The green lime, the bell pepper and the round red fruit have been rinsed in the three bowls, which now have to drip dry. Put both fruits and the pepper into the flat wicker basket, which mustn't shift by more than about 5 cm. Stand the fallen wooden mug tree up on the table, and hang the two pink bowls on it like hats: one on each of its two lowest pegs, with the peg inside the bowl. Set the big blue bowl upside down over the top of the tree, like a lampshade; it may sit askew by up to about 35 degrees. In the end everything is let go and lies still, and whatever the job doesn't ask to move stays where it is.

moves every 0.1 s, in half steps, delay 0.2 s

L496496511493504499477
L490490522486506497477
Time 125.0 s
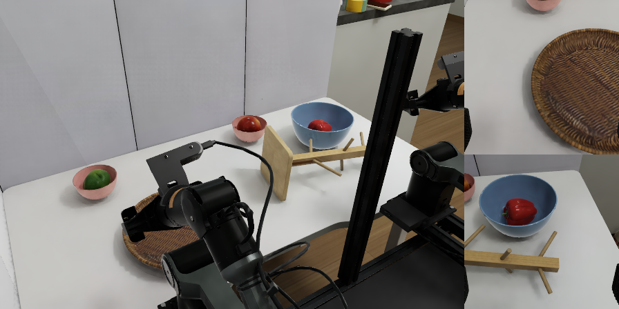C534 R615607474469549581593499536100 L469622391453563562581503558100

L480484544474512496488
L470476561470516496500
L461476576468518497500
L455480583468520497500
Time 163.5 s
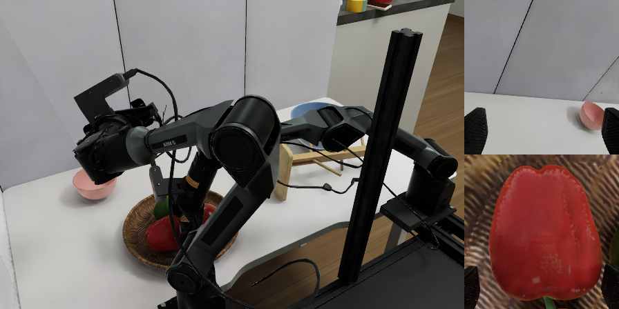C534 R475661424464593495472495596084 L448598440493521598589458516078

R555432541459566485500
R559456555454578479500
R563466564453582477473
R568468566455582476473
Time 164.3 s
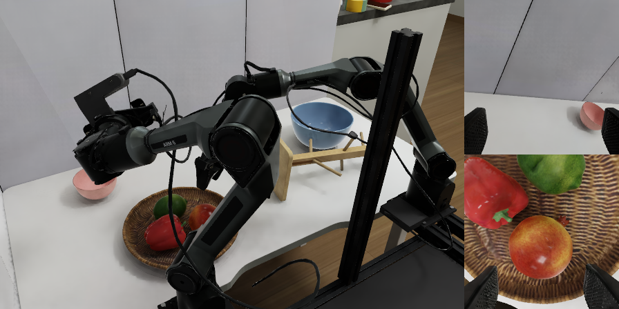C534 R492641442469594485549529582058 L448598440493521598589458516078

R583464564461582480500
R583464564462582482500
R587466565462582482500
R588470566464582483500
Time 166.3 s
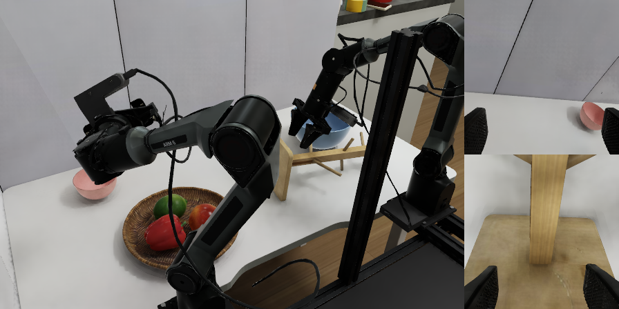C534 R550645487462592489534503406058 L448598440493521598589458516078

R500506496493504499500
R500506496493504499500
R500506496493504499500
R500504496
hold
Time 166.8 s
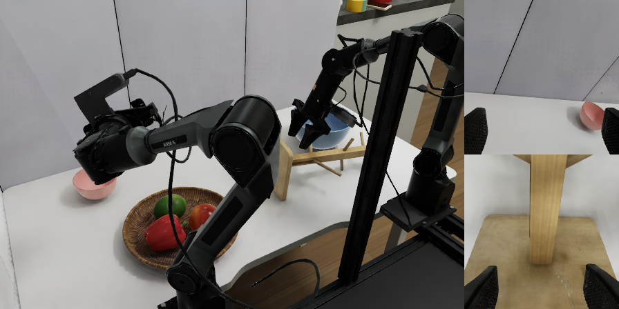C534 R550646487462592489533502406058 L448598440493521598589458516078

hold
hold
hold
R495524498
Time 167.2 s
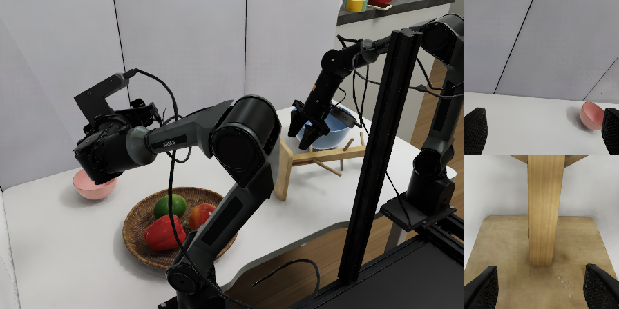C534 R550646487462592488532501405058 L448598440493521598589458516078

R488546497
R483576496
R481594497
R482578495
R485556496
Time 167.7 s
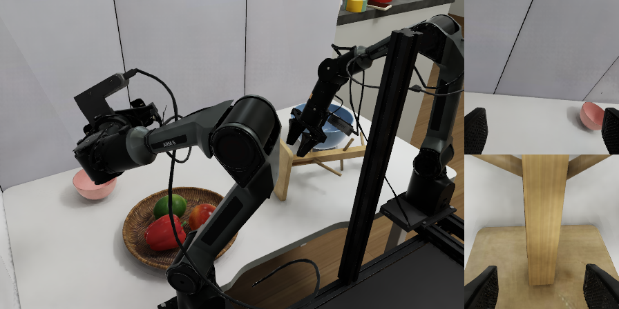C534 R548656486463592486530498405058 L448598440493521598589458516078

R490526498505498502500
R495510498
R498502496503496501460
R500500496503496501460
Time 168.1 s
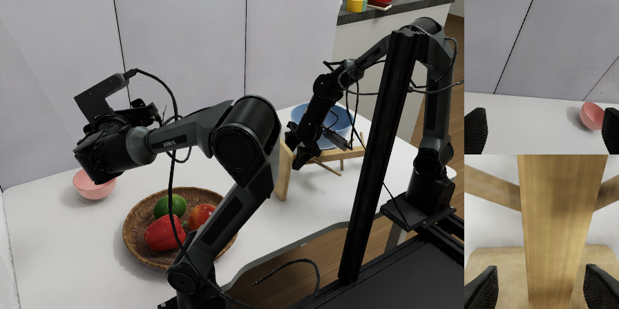C534 R547663486462592487530499404058 L448598440493521598589458516078

R500500496503496501460
R499500498504498500474
R497490499504498500474
R497480499504498500474
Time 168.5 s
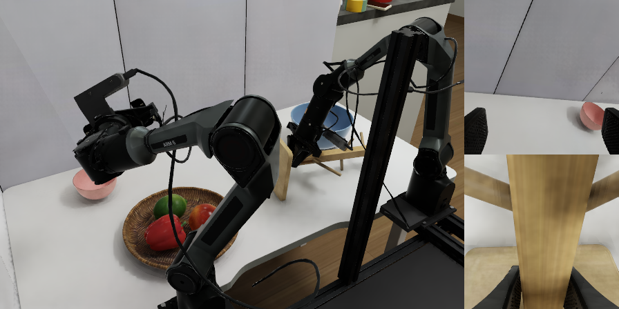C534 R547663486462592486530498405027 L448598440493521598589458516078

R493454499506496504490
R487428499512492508490
R470402496520486515490
R455388496527480523490
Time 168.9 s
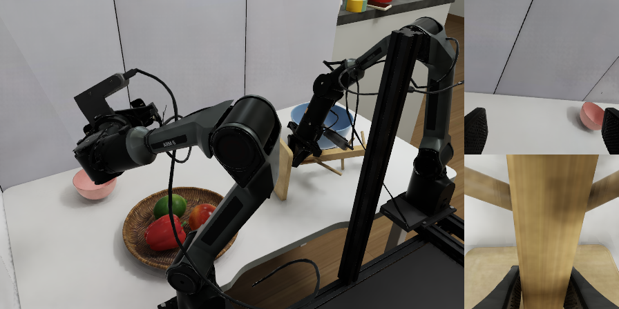C534 R547660485463592487531499405027 L448598440493521598589458516078

R437384495535472531490
R424386496539468535490
R416396502545464537490
R409402511549464538490
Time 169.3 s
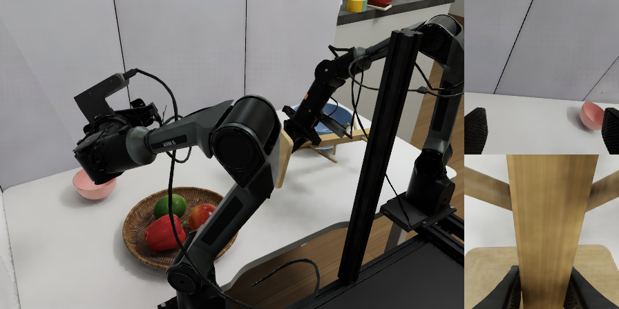C534 R540646483454589493542515410027 L448598440493521598589458516078

R403416527554466538490
R399424533553466536490
R397444543557466532490
R395458550560466528490
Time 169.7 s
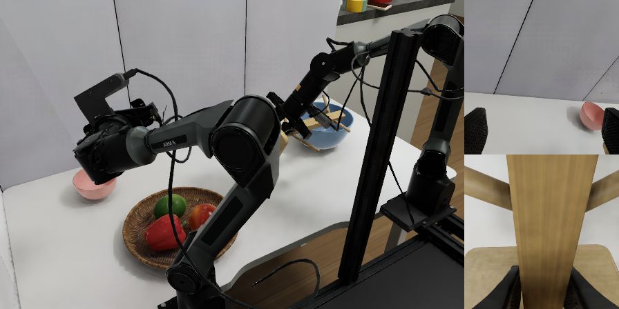C534 R527638485442582502555541427027 L448598440493521598589458516078

R394468557565466524490
R395472563569466522490
R396476567572468519490
R399476568573470516490
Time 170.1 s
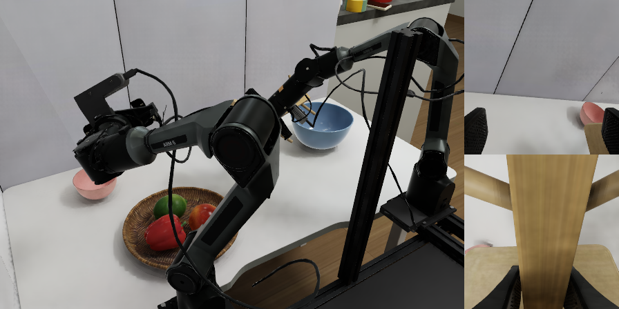C534 R513640491435575510564561454027 L448598440493521598589458516078

R401476569575472513490
R404474570577474512490
R408472569578476509490
R411468567580476509490
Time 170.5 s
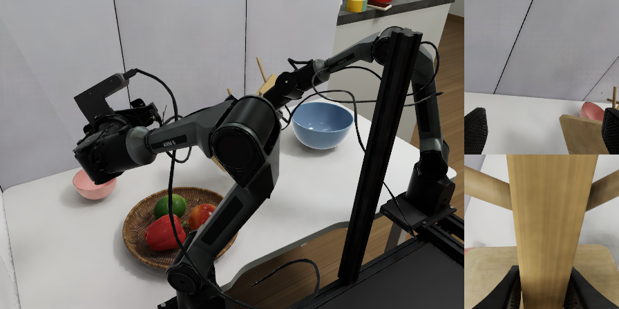C534 R500647500432570521569571487027 L448598440493521598589458516078

R414460564579478507490
R420460561580480502490
R431470561575486498490
R438474562574490494490
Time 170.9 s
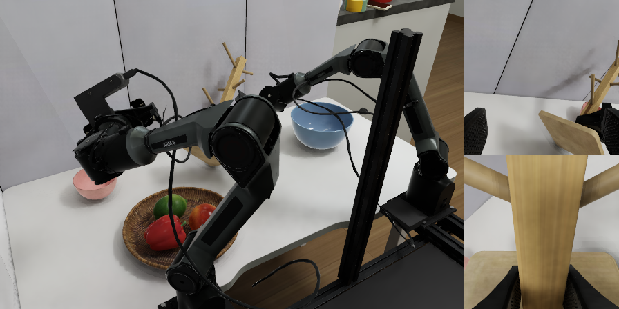C534 R487650507427560533568569524027 L448598440493521598589458516078

R446480561573492492490
R451482558573494488490
R457486556572496486490
R463490555573498483490
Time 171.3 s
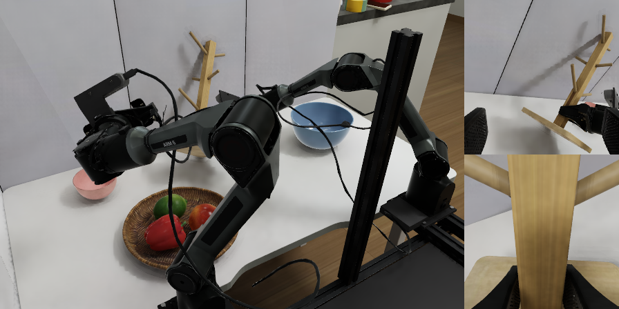C534 R476652512426551544567553552027 L448598440493521598589458516078

R470494550572500480490
R472496547571502478490
R481500541563504479490
R487502536555506480490
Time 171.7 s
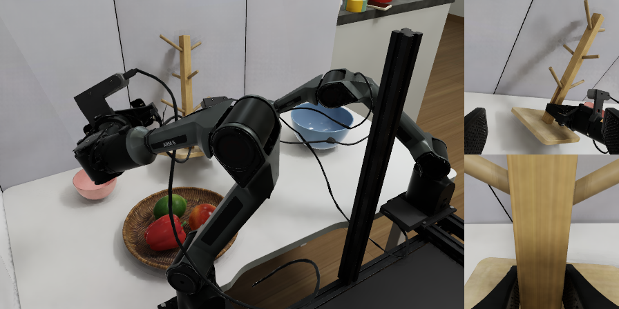C534 R469657516429542556568522570027 L448598440493521598589458516078

R496496530537506490490
R501490528523508499490
R502484521512506503490
R501478517510504502490
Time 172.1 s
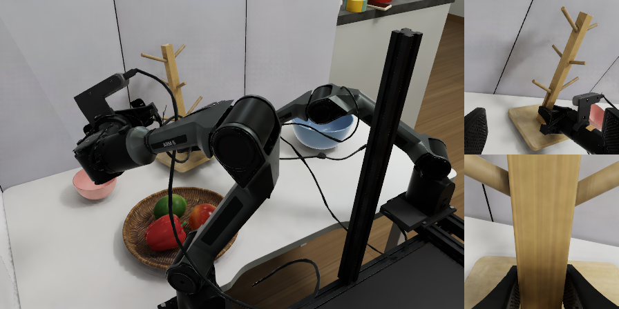C534 R468662519432537563569502572027 L448598440493521598589458516078

R500474515510502502490
R499472513510500502490
R499472513510500502490
R499472513508502503490
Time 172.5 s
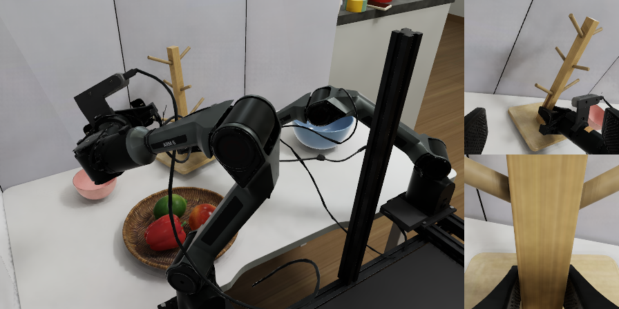C534 R468663519433537564570502572027 L448598440493521598589458516078

R499472513508502503490
R498474512508500503490
R500474511508502503490
R500476511505502502490
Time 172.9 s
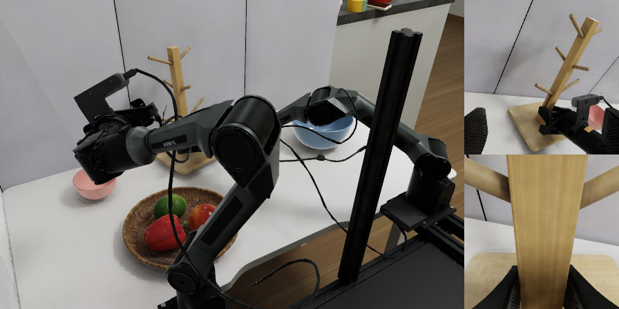C534 R468663519433536564569501572027 L448598440493521598589458516078

R499478507
R498480505
R501480506
R500482504
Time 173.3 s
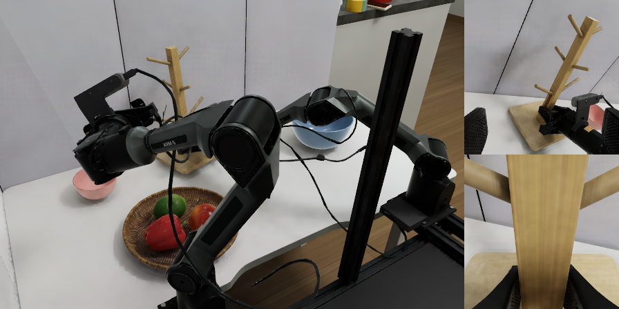C534 R468662520433536565569498573027 L448598440493521598589458516078

R498484501
R497486497
R493486494
R492488492
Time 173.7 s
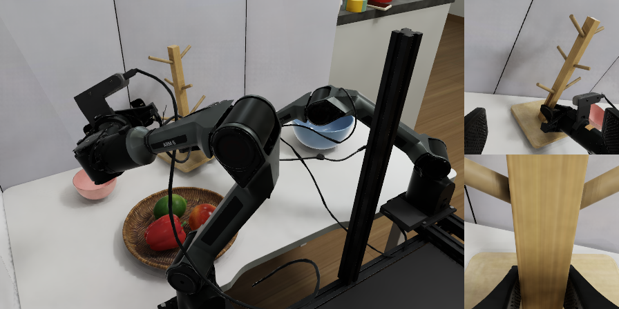C534 R469662522434536566570498571027 L448598440493521598589458516078

R493488494
R495490493
R495492493
R495498493
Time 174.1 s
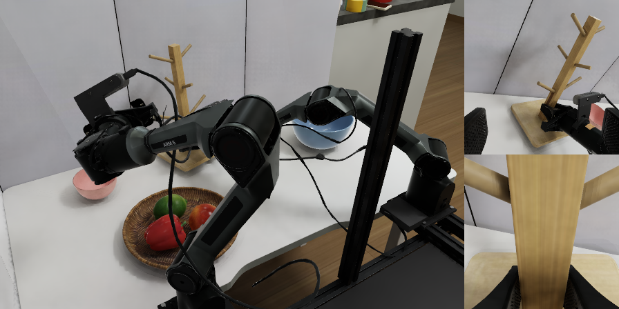C534 R469661522434535566570499571026 L448598440493521598589458516078

R498502495
R498502496
hold
hold
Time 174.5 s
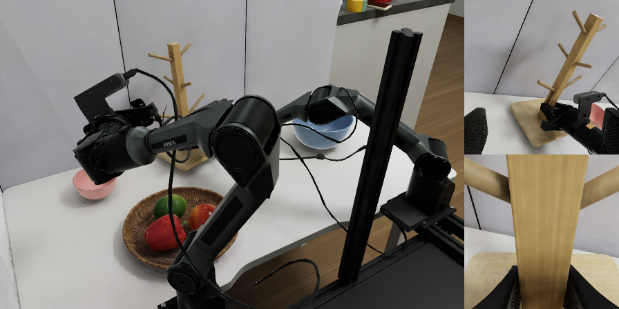C534 R468660521433534566570499571026 L448598440493521598589458516078

hold
R501510502504498505490
R503516501509496511490
R502528499510492513490
R505544496509490511490
R508550499503494503490
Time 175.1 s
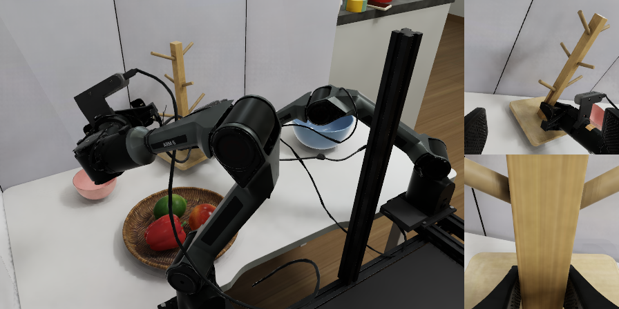C534 R467659520430528565568502573026 L448598440493521598589458516078

R511544506501500497490
R512528512
R513518514
R513518514501504497532
